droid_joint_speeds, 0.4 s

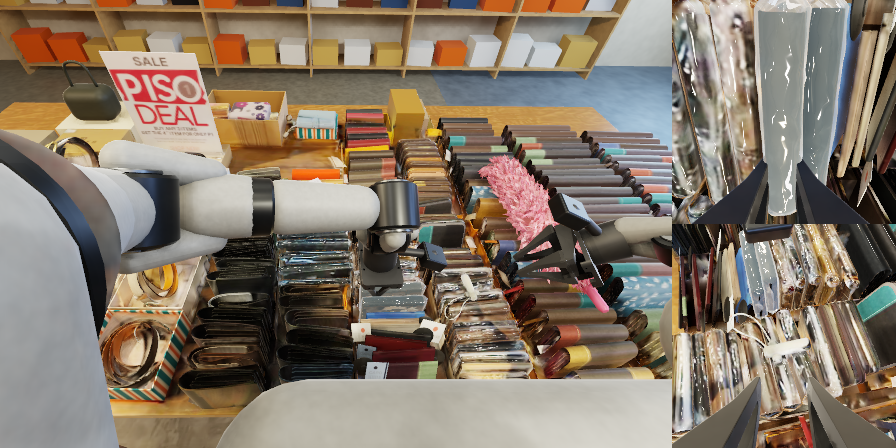R joints 7 116 -14 -124 50 -22 -46, 392 -258 180, 14 73 -67, 98 -18 0, 29. L joints -53 18 -79 -102 15 73 -37, 400 -22 91, -1 -4 -100, -100 -3 1, 15. Torso joints 658. Base. Camera 64 62 626, 68 -1 -73, 0 -100 1

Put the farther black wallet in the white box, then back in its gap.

[0.00, 0.00, 0.00, 0.00, 0.00, 0.00, 0.00, 0.67, 0.04, -0.12, -0.03, 0.14, -0.04, 0.04, -0.01, 0.90, 0.000, 0.000, 0.000, 0.000]
